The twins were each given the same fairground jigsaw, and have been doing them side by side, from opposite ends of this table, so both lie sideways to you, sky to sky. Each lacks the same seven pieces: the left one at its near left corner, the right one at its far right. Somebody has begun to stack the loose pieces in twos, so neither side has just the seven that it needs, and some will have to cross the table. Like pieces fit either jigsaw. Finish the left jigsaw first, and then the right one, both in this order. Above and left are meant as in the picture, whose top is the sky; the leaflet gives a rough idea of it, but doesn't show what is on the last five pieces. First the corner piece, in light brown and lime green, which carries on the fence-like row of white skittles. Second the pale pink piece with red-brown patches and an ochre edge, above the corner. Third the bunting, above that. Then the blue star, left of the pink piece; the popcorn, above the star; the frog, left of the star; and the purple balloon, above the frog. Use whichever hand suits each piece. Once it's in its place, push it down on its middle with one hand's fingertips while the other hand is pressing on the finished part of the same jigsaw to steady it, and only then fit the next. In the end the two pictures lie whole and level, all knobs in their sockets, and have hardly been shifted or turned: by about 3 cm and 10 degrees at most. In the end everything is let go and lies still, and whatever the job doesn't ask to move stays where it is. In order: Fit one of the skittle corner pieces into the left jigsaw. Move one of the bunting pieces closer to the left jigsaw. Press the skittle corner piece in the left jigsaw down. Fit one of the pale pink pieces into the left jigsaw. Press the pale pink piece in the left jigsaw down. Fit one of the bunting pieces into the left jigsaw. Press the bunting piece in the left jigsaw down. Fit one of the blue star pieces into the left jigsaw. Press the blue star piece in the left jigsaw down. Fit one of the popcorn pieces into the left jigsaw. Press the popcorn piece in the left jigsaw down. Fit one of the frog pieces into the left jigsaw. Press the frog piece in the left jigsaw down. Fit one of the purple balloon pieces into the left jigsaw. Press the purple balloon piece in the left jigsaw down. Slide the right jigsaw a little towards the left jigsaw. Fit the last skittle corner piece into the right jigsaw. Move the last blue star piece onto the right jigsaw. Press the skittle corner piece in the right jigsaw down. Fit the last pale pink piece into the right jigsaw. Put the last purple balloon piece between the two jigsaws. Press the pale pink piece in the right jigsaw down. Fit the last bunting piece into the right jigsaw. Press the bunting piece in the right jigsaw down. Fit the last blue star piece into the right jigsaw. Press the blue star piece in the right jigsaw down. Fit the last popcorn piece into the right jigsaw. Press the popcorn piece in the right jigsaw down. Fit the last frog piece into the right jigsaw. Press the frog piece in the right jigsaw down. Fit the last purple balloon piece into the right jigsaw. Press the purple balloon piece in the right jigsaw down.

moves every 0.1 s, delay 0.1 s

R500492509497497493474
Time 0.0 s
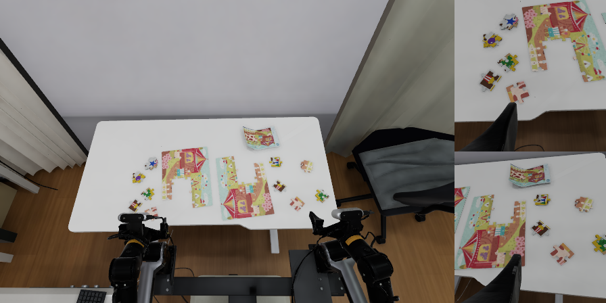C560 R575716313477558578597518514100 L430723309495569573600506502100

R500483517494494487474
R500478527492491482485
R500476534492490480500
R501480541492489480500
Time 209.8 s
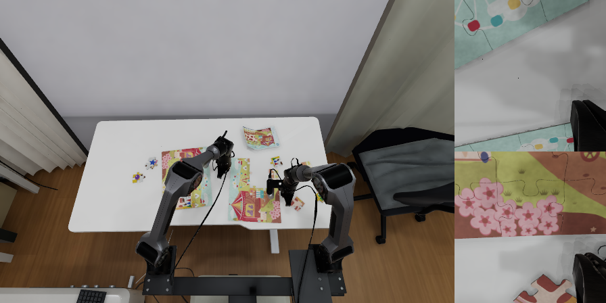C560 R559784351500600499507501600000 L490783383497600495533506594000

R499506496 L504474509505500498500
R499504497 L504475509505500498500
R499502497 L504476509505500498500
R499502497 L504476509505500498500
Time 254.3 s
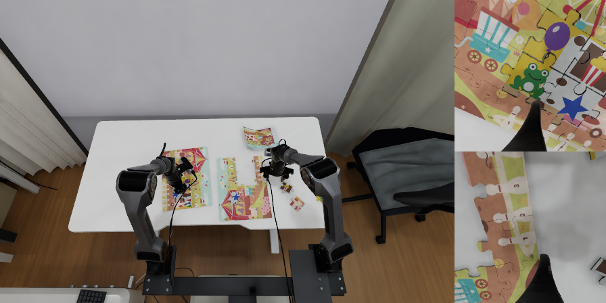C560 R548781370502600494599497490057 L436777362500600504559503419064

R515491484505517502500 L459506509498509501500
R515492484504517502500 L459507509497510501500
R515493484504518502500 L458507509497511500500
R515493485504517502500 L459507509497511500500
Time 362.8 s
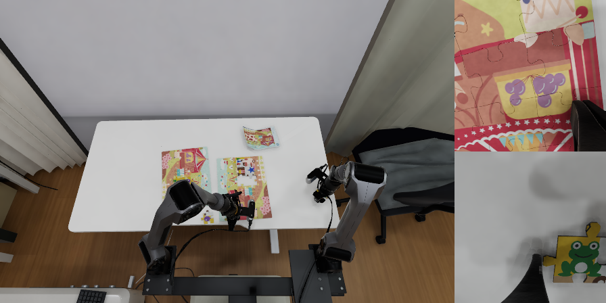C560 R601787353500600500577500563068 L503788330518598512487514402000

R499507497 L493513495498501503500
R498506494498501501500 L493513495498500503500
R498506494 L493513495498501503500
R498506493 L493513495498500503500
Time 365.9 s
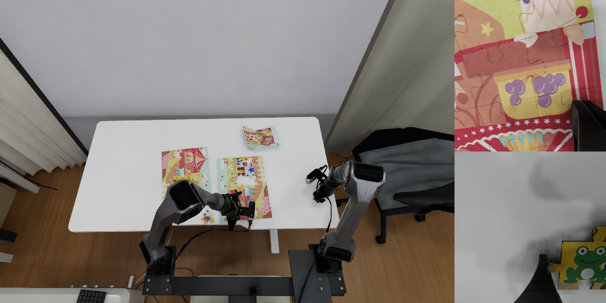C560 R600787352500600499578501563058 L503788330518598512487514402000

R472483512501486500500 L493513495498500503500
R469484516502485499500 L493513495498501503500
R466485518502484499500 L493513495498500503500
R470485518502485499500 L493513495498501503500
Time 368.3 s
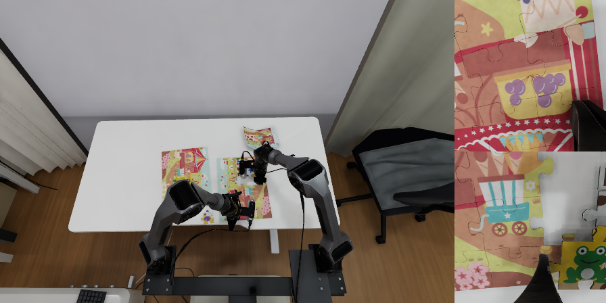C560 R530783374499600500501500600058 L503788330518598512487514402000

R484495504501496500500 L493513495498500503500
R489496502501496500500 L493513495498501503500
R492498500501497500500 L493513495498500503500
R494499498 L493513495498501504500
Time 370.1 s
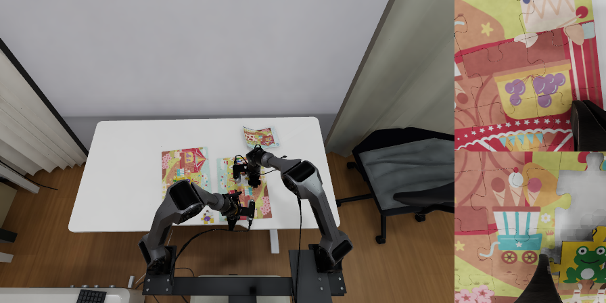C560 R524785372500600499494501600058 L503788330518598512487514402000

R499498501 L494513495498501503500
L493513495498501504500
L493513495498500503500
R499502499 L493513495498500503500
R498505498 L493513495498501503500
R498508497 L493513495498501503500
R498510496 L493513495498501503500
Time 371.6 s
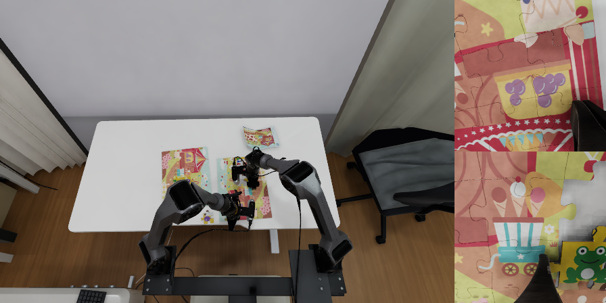C560 R522788372500600500494500600058 L503788330518598512487514402000

L493513495498500503500
L493513495498501503500
L493513495498501503500
L493513495498501504500
L493513495498500503500
L493513495498500503500
L493513495498501503500
L493513495498501503500
L493513495498501503500
L493513495498500503500
L493513495498500503500
L493513495498500503500
L493513495498501503500
R500499500500499500514 L493513495498501503500
R500499500500499500507 L493513495498501503500
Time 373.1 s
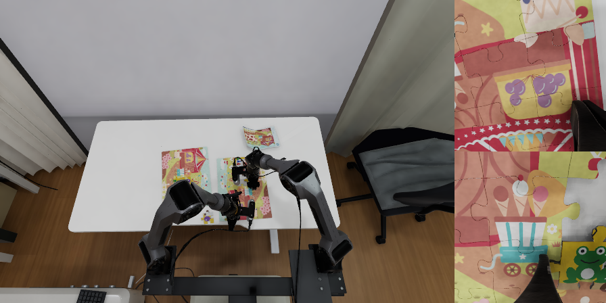C560 R523788371500600500494500600063 L503788330518598512487514402000

L493513495498500503500
L494513495498500503500
L494513495498500503500
L493513495498501503500
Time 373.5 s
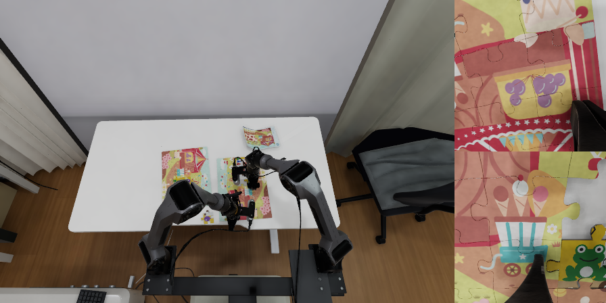C560 R523788371500600500493500600066 L503788330518598512487514402000

L493513495498501503500
R500493500 L493513495498501504500
R500487500 L493513495498500503500
R498488501 L493513495498500503500
R497489503 L493513495498501503500
R497493502500501500460 L493513495498501503500
R498496501500501500460 L493513495498501504500
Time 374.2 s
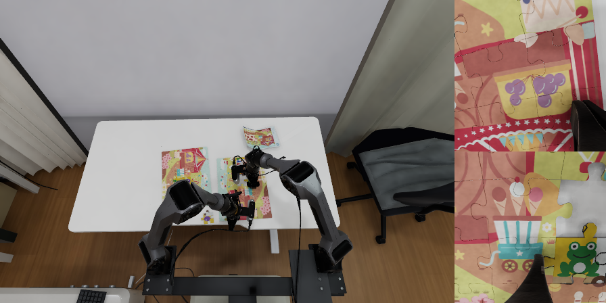C560 R522786372499600500493500600052 L503788330518598512487514402000

R498499500500501500460 L493513495498500503500
R499502500500500500467 L493513495498500503500
R499506500500500500480 L493513495498501503500
R499510501 L493513495498501503500
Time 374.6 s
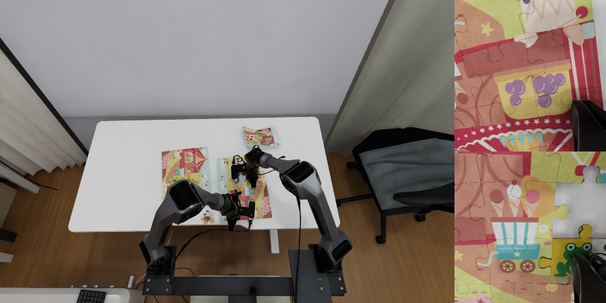C560 R522786373499600500493500600002 L503788330518598512487514402000

R500510499 L493513495498501504500
R500509499 L493513495498500503500
R502507497499501499500 L493513495498500503500
R504508493 L493513495498501503500
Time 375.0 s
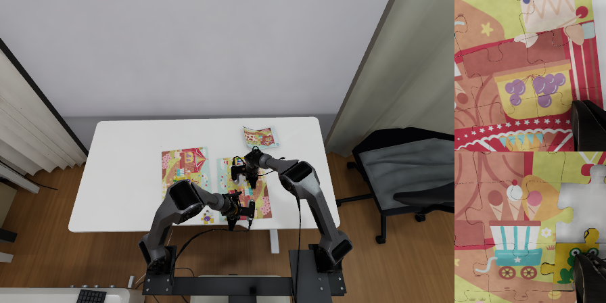C560 R522788372499600500493500600000 L503788330518598512487514402000

R506512491497501497500 L493513495498501503500
R508516489496501497500 L493513495498501503500
R509518487495501497500 L493513495498500503500
R509520486495500496500 L493513495498500503500
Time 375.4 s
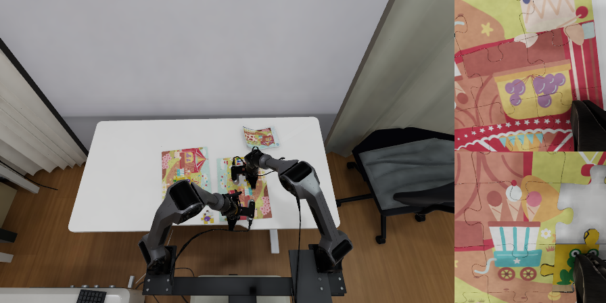C560 R522788372500600500493500600000 L503788330519598512487514402000

R510522486495500496500 L493513495498500503500
R510521486494501496500 L493513495498501503500
R510521486495501496500 L493513495498501504500
R510521486495501496500 L493513495498501503500
R510521486495501496500 L493513495498500503500
R509518487495501497500 L493513495498501503500
R508516488495501497500 L493513495498500503500
R507514489496500497500 L493513495498501503500
R507513490496501497500 L493513495498500503500
R507513490496501497500 L493513495498501504500
R507513489496501497500 L493513495498500503500
R507514490496501497500 L493513495498500503500
R507513490496501497500 L493513495498501503500
R507513490496501497500 L493513495498501503500
R507513490496501498500 L493513495498501503500
R506513490496501498500 L493513495498500503500
R507514490496500497500 L493513495498500503500
R507513490496501497500 L493513495498500503500
R507513489496501497500 L493513495498501503500
R507513490496501498500 L493513495498501504500
R507513490496501498500 L493513495498501504500
R507513490496501497500 L493513495498500503500
R504504493498501499500 L498503498499500501500
R501495497500501500500 L502494501501500499500
R502489497 L501488500
R502482496 L500482500
R501484497 L499479499
R501490497 L499480498
R502496497 L485485497499498501500
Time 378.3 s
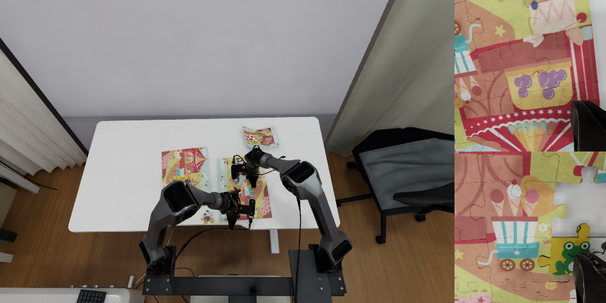C560 R522785373499600501493499600000 L503782330519597513488515402000

R502497497 L471488497499495502500
R502498497 L459492498498493502500
R501498497 L467496498498494502500
R501498497 L466498499499494502500
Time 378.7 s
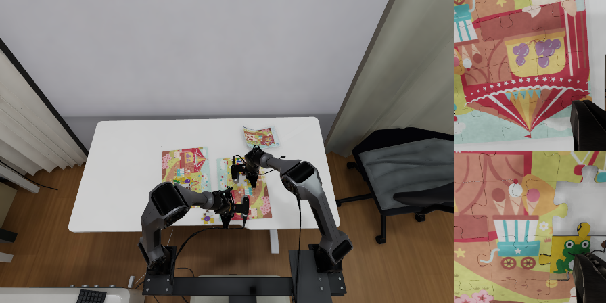C560 R522784372499600501493499600000 L493778330517598513494514401000

R501498498 L464498498499492501500
L458498498499490501500
L469499500500492501500
L470499501500491501500
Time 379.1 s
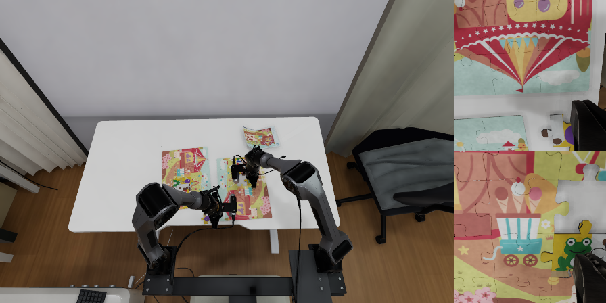C560 R522784372500600501493499600000 L483777329514598512502512401000

L466499501500489500500
L459500500500487500500
L470501500500491500500
L470501500500489500500
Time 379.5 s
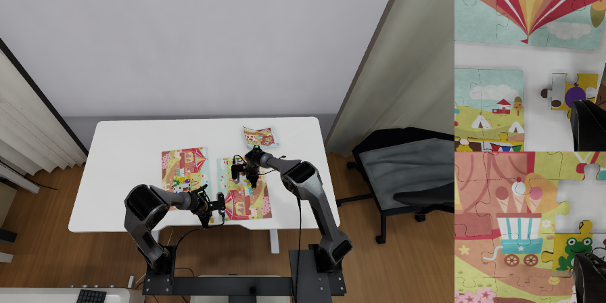C560 R522784372500600500494500600000 L471777329511599513515511402000

L467501501500487501500
L465501500500486501500
L462501500499484501500
L460501500499481500500
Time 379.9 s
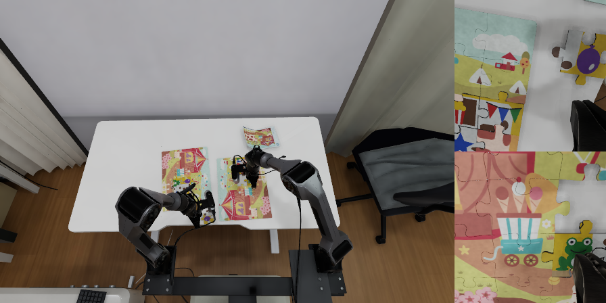C560 R522784372500600500494500600000 L461777329508599513530510405000

L471501500500486500500
R488496491500499500540 L476502503500487500500
R477492482500499500540 L478502506500487500500
R469489476500498500540 L476501509499485500500
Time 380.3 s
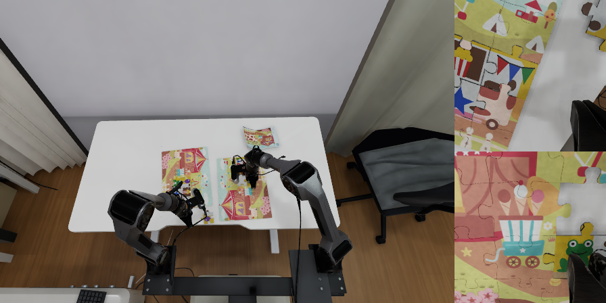C560 R520783370500600500493500600020 L451777329505599514547510412000

R466491474500498500540 L475502507499485500500
R466492475500498500527 L475502506499484500500
R466493476500499501512 L474502505499484500500
R465495476 L474502503499484500500
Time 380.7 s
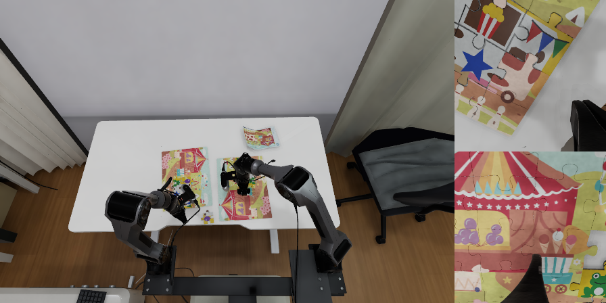C560 R510781361500600499491501600069 L443777332502599514562509422000

R464497476500499501500 L473502502499484500500
R464498476500498500500 L474502501498484500500
R465502474 L474502500498484500500
R466504473 L474502498498484500500
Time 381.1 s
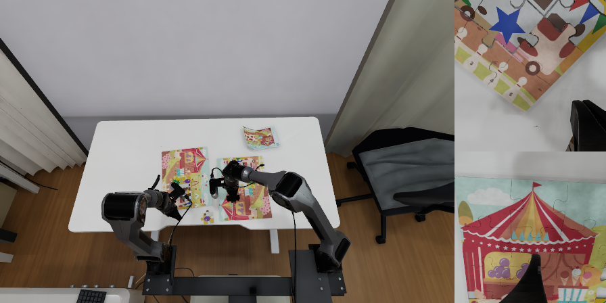C560 R498778353499600500489500599070 L434778333500599514576509436000

R467505473 L474502498498485500500
R467506474 L473503497498485500500
R467507474500499500500 L473503495498484500500
R468508474 L474503494498484499500
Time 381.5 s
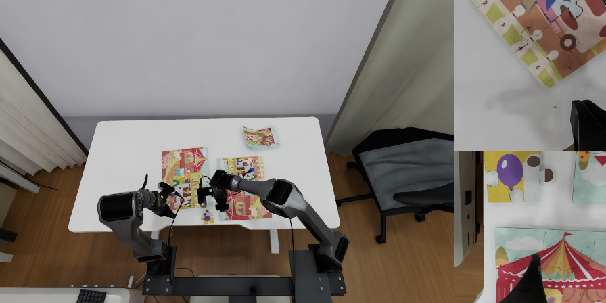C560 R486779343499600500488500599070 L425778332497599513587509451000

R471509476 L477503493498486499500
R475510479 L481503493498488499500
R480509483 L485502493498490499500
R484509487 L488502494498492499500
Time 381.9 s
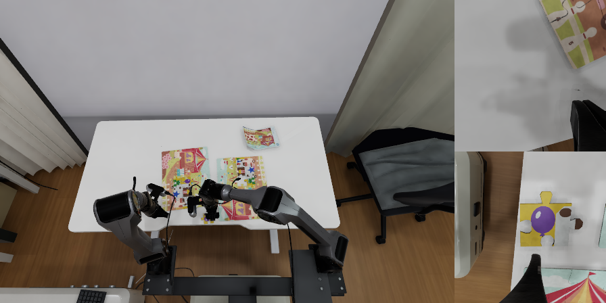C560 R477781335499600500487500599070 L418778330496599511594508466000

R487508490 L490502495498494499500
R490507492 L492502497498495500500
R492506494 L494502498498496500500
R496508497 L497502498
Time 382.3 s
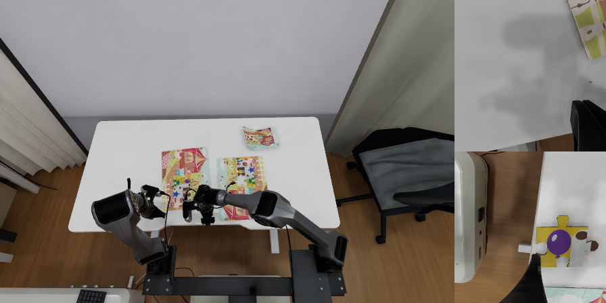C560 R473782331499600499487500599070 L415778329495599510596507473000

R498510498 L498502498
R500511499 L499502498
R500513499 L499502499
R501512499 L500502499
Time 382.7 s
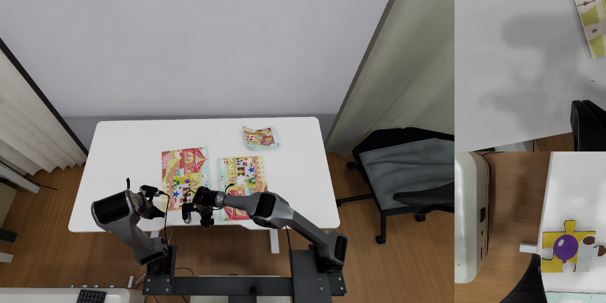C560 R473784330500600499487501599070 L414778329495599510597507476000

R500510500 L500502499
R499508501 L500502499
R499506501
R499506501
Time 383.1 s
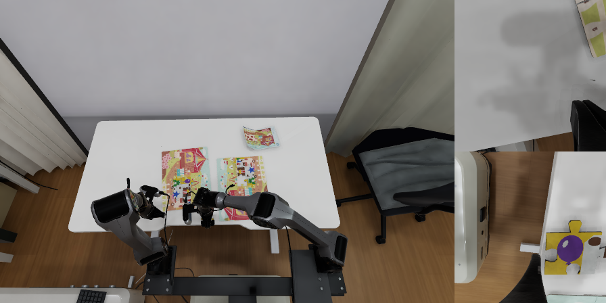C560 R473785330500600499487501599070 L414778329495599509597507475000

R499505501
R499503500
hold
hold
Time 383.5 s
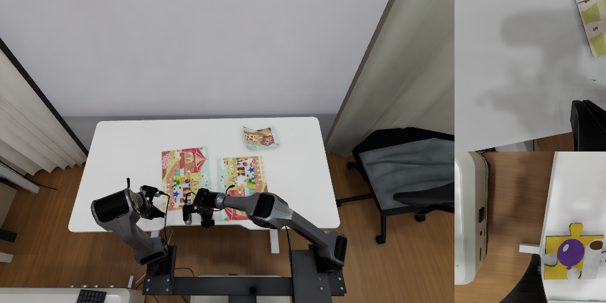C560 R473787330500600500487500599070 L414778329495600509597507475000

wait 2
R499502501
R498505501
R498508501
R498506501
R500504501500499500500
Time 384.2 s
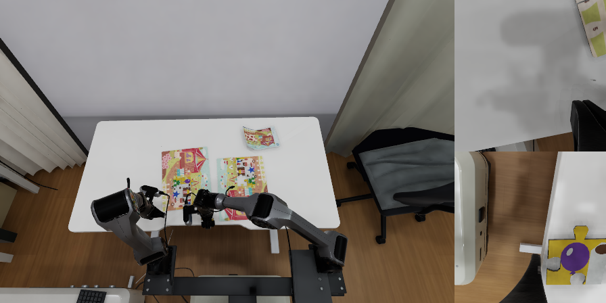C560 R473789329501600499487501599070 L414778329495600509597507475000

R502504500
R502503500
R502503500
R502503499
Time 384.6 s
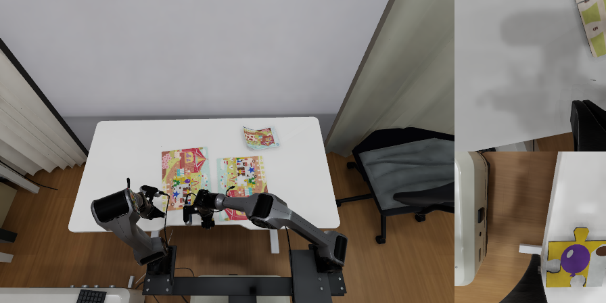C560 R473789329500600500487500599070 L414778329495600509597507475000

R502503499499500499495
R502503500499500499495
R502503499499500499495
R502503499499500499495
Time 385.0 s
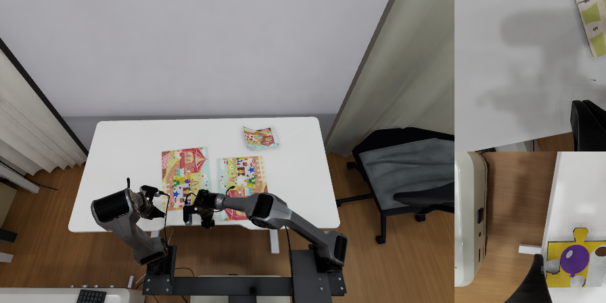C560 R473789330500600500487500599065 L414778329495600509597507475000

R502502499499500499495
R502502500500500499495
R502502500500500499495
R502502501500500500495
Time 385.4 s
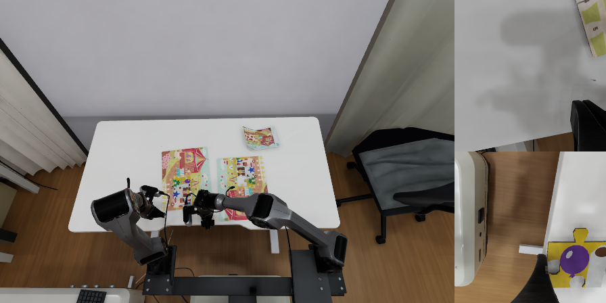C560 R473789329500600500487500599060 L414778329495600509597507475000

R503502501500500500495
R502502501500500499495
R502502500500500499495
R502502500500500499508
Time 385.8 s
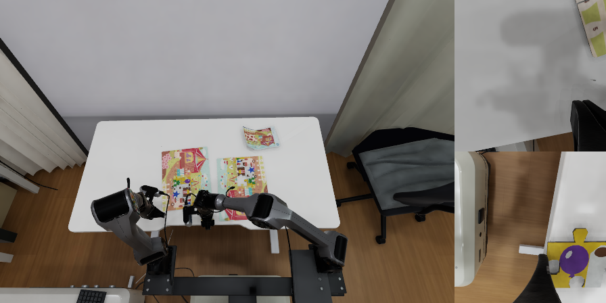C560 R473789329500600500487500599059 L414778329495600509597507475000

R502502500
R502502500
R502502500
R502502500
R501502500
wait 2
R499492501 L500500500500500500508
R498484502500500501500
R507480512
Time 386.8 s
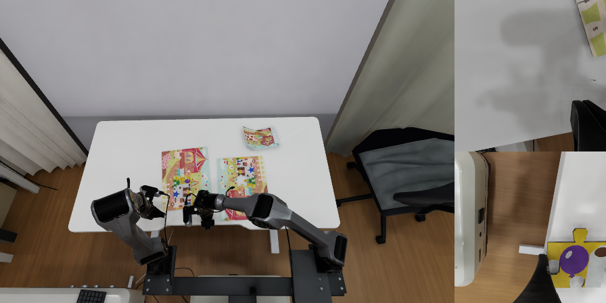C560 R473789329500600500486500599059 L414778329495600509597507475000

R516477523
R521474531501501502500
R521472536501502503500 L512500504500506499500
R519472537502502504500 L524500509500511499500
